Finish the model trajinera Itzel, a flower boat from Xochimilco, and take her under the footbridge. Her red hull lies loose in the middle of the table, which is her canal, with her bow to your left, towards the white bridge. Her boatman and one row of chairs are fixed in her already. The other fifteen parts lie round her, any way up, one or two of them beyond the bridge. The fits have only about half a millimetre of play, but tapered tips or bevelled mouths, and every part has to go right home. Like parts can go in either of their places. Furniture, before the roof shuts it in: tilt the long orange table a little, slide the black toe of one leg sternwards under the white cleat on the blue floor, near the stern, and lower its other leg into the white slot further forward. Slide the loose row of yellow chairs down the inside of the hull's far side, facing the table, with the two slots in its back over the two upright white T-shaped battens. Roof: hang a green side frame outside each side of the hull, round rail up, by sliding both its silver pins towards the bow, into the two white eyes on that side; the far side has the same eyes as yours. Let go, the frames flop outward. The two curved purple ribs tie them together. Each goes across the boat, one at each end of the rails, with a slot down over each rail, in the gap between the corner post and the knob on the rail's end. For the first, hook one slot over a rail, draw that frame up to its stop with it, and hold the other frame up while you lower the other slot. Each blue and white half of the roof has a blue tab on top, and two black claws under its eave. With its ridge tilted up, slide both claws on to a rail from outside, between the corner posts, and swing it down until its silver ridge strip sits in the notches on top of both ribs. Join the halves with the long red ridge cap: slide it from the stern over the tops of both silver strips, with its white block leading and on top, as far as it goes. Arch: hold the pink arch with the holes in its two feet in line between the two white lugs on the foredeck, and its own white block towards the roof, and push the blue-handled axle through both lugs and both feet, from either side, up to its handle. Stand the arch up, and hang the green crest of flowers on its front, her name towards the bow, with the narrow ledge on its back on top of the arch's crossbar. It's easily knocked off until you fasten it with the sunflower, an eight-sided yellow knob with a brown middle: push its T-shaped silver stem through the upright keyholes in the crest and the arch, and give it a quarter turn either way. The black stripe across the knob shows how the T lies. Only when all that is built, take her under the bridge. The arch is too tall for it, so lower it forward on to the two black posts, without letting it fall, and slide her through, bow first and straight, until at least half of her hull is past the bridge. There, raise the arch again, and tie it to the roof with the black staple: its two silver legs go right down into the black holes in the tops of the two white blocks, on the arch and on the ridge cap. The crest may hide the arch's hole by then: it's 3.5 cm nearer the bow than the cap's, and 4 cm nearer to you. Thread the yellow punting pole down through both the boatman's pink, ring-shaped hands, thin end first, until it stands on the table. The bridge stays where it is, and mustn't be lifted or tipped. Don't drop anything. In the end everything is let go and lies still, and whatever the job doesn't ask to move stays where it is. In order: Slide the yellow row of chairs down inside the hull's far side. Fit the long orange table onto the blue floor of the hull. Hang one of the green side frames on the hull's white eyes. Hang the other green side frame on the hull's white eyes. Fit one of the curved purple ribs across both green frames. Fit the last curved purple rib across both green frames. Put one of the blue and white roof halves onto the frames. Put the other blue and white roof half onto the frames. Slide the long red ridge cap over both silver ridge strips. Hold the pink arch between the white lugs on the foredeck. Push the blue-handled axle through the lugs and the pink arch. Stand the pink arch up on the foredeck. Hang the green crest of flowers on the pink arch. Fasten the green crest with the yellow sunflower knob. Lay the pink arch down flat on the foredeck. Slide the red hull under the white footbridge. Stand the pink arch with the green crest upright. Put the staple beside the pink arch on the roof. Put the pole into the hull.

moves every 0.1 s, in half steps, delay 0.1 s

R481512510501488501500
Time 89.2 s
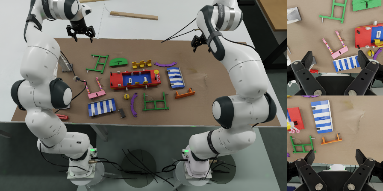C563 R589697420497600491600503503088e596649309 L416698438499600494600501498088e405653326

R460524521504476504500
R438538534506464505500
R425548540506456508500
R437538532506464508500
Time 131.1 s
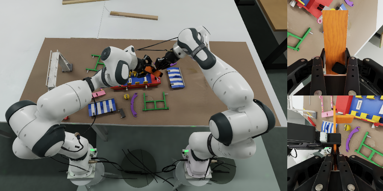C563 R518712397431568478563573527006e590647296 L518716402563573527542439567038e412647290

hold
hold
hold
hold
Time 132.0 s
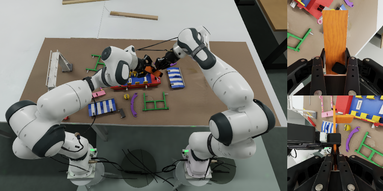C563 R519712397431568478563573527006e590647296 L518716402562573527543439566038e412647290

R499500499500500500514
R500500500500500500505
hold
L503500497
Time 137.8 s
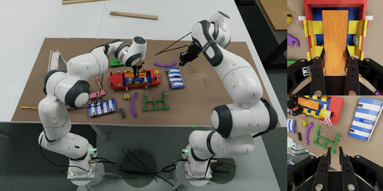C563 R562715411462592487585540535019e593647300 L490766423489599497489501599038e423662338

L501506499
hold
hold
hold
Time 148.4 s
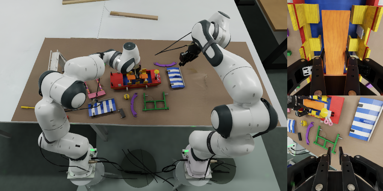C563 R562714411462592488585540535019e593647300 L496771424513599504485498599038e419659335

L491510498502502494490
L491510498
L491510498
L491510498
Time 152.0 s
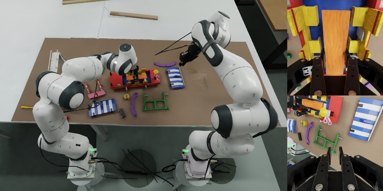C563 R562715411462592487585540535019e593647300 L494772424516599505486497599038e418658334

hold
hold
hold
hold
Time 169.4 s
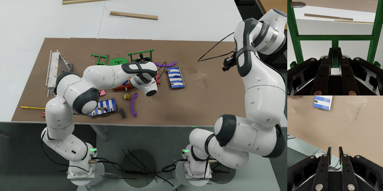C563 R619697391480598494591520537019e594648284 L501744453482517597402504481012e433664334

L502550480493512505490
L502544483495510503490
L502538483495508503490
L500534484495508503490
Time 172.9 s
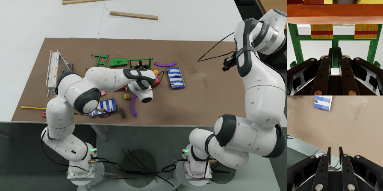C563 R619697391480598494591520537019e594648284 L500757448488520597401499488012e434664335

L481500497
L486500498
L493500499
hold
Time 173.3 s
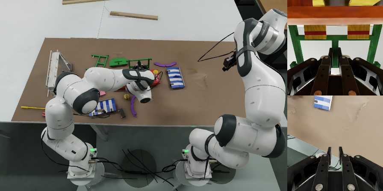C563 R619697391480598494591520537019e594648284 L497757447488519597401499488012e433663334

hold
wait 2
L497500503
L496500502
L493500502
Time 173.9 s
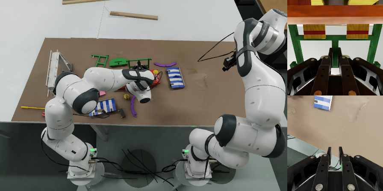C563 R619697391480598494591520537019e594648284 L497756448488519597401499488012e433663334

L493500499
L493500499
L493500496
L491500498
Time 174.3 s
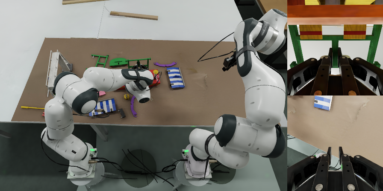C563 R619697391480598494591520537019e594648284 L496757448488519597401500488012e432663334

L491500498499500499490
L494500498
hold
hold
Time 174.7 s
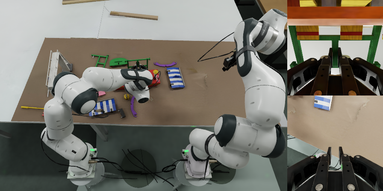C563 R619697391480598494591520537019e594648284 L495757447488520597401500488012e432663333

hold
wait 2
L496502502496498499490
L492502506490498499490
L488502508487498499490
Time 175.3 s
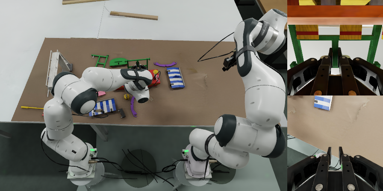C563 R619697391480598494591520537019e594648284 L495757447489521597401500488012e431662333

L484504510484498500490
L479506508486496501490
L475506507486496504490
L472506505489496504490
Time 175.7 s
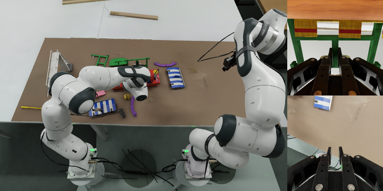C563 R619697391480598494591520537019e594648284 L494757448491526596401502490012e429661333

L469506502490494505490
L470504500493494505490
L472504499495494506490
L472504499495494506490
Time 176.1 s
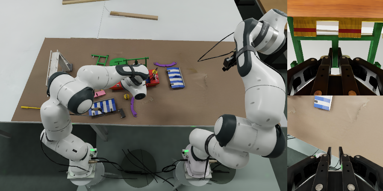C563 R619697391480598494591520537019e594648284 L492757449491528595401502490012e428660332

L474504499495494506490
L477504499495494506490
L479504500495494506490
L480504498495494506490
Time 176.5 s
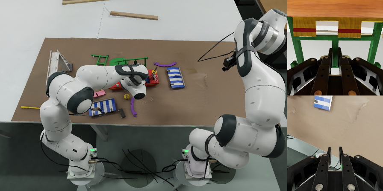C563 R619697391480598494591520537019e594648284 L491757449491529595401502490012e427660332

L480504498496494504490
L480504498496494504490
L486502498496496504490
L493500499
hold
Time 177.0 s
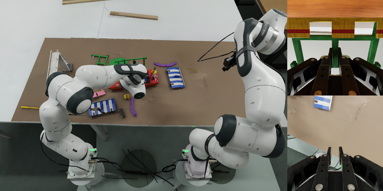C563 R619697391480598494591520537019e594648284 L489757449488530595401500488012e427660332

hold
hold
hold
L500500500
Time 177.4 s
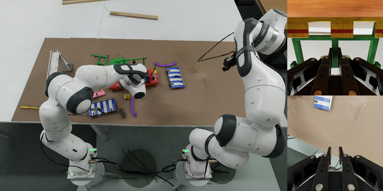C563 R619697391480598494591520537019e594648284 L488757449488531594401500487012e427660332

L496500499
L493500499
L490500499
L489500498
L489500498
L489500498
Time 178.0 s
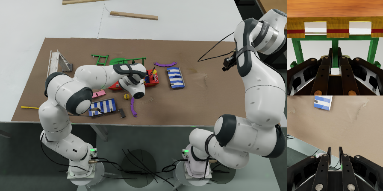C563 R619697391480598494591520537019e594648284 L487757449487531594401499487012e427659331

L489500498
L493500499
L493500499
L494500500
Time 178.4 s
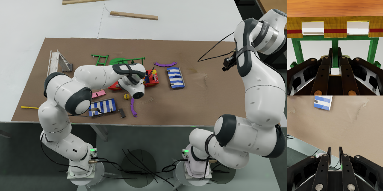C563 R619697391480598494591520537019e594648284 L486757448487531594401499487012e426659331

L494500500
L494500500
L496500502
L496500502
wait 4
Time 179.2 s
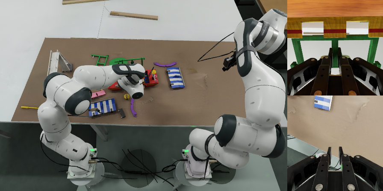C563 R619697391480598494591520537019e594648284 L485757448488531594401499487012e426659330

hold
hold
hold
L500500503500500497524
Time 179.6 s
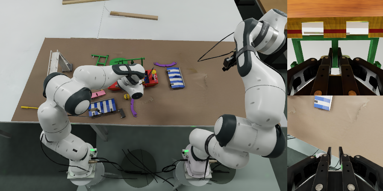C563 R619697391480598494591520537019e594648284 L485757448488531594401499488012e426659330

L500500503500500497524
L501500501501500499524
L506500500501500499516
L512500495
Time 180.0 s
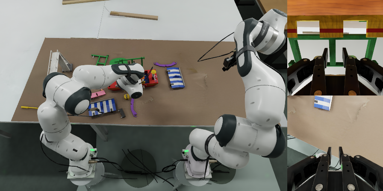C563 R619697391480598494591520537019e594648284 L484757449488531594401500487034e425658330

L512500495
L512500495
L510500495
L507500498
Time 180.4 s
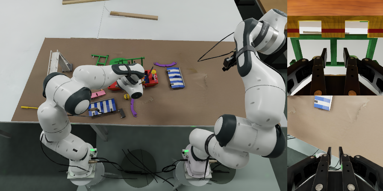C563 R619697391480598494591520537019e594648284 L485757449488531594401500488036e425658330

hold
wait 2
L500494484
L504490469
L498480445499492492500
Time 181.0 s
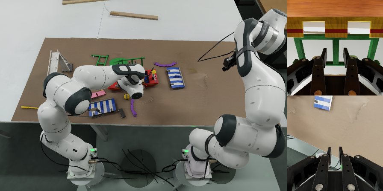C563 R619697391480598494591520537019e594648284 L486757448489531595401501488036e426658330

L490468424499484483500
L474464424500474473500
L463462430501468466500
L455466442502464462500
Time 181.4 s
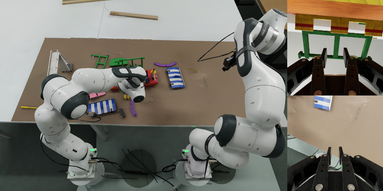C563 R619697391480598494591520537019e594648284 L486754440486532594402510482036e425656325

L453470450502464459500
L453474453503462457500
L455476455503462457500
L458478457503462457500
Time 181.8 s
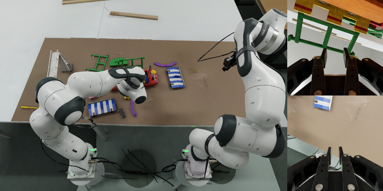C563 R619697391480598494591520537019e594648284 L481750433477534591411531466036e422653319

L459480459505462459500
L458480463505462459500
L457482467505462459500
L456484472505460459500
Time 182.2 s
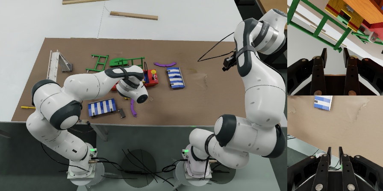C563 R619697391480598494591520537019e594648284 L476747429469538587427550453036e421651315

L456486474506460460500
L455488479507460458500
L455490482509460460500
L454492486509460460500
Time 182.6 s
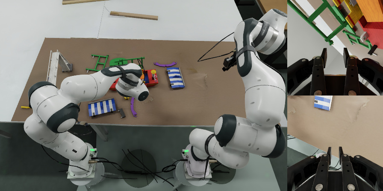C563 R619697391480598494591520537019e594648284 L471745427462541583449565444036e419650312

L453494490509460460500
L451496494509460460500
L450496499509458460500
L451496502509458460500
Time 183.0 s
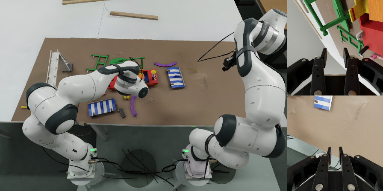C563 R619697391480598494591520537019e594648284 L465744426455544578473577441036e418650310

L454494504509458460500
L455494508510458461500
L457494510510458461500
L460496512512458462500
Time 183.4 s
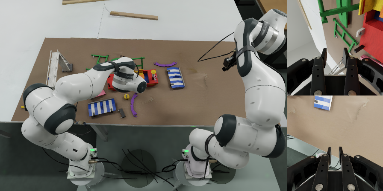C563 R619697391480598494591520537019e594648284 L458744427449548571500583444036e417649310

L465498512509462465500
L471498512507468471500
L483500507504478480500
L486500507502480483500
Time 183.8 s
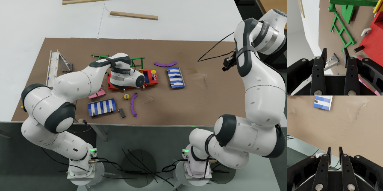C563 R619697391480598494591520537019e594648284 L452743428445552566521585451036e416649310

L488502505502480483500
L486502507503480481500
L484502510503480481500
L484502510502480483500
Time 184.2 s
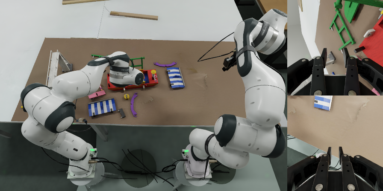C563 R619697391480598494591520537019e594648284 L450743429444553563530585456036e416649311

L491502508501484487500
L498502506498490490500
L502502504498492493500
L503504503497494495500
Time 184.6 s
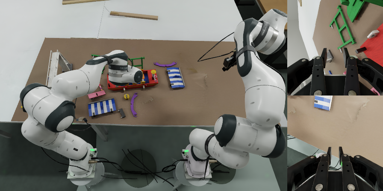C563 R619697391480598494591520537019e594648284 L448743430443554562536584460036e415649311

L503504503497494495500
L503504503497494495500
L503504503496496496500
L502504504
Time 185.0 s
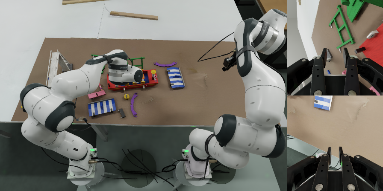C563 R619697391480598494591520537019e594648284 L448743429443555561538583460036e415649311

L502504504
L503504503
hold
hold
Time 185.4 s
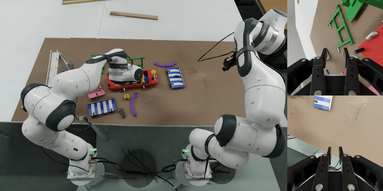C563 R619697391480598494591520537019e594648284 L448743430443556559540583460036e416650312

hold
hold
hold
hold
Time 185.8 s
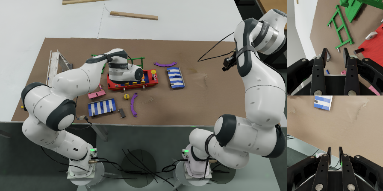C563 R619697391480598494591520537019e594648284 L448744430443557559539582459036e416650312

L486498504506488490500
L475500510512476481500
L464500516517464472500
L459504522519458469500
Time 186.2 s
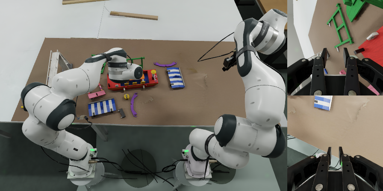C563 R619697391480598494591520537019e594648284 L447743431442558557545581463036e416650312

L460506524522456469500
L463510526522454469500
L468514525522454469500
L471516527522454469500
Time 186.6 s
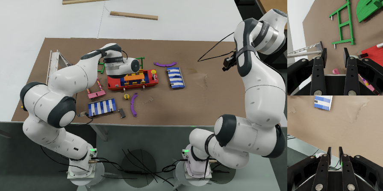C563 R619697391480598494591520537019e594648284 L440743433439562550563576482036e415650314

L472516529524454470500
L471516530524452470500
L473518530524452470500
L475518531525452472500
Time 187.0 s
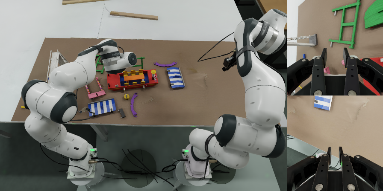C563 R619697391480598494591520537019e594648284 L436745437439567542575566504036e415651318

L478520534524450473500
L481520534524450473500
L484522536524450473500
L485524538524450476500
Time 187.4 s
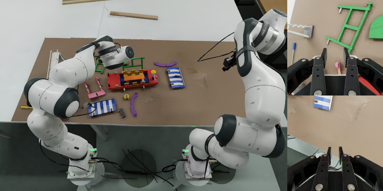C563 R619697391480598494591520537019e594648284 L432748440439571534579555528036e415653323

L487526539524450476500
L490528539524448476500
L491530540524448476500
L493530542523448477500
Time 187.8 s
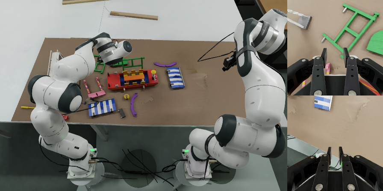C563 R619697391480598494591520537019e594648284 L430751445440576527576541551036e416655329

L494532543524448479500
L497534546524446479500
L497536546523446480500
L499536547523446480500
